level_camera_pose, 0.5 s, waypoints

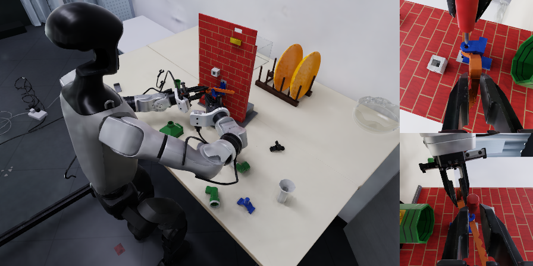R 24 541 690, -35 0 94, 1 -100 0, 12. L 22 562 754, 97 -21 13, 23 96 -18, 12. Camera 683, 0 72 70, 100 0 0
R506635422465500594501400500012 L506640439597479513523596482012

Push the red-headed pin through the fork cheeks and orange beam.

R507635423465500594501400500000 L506640439597479513523596482000
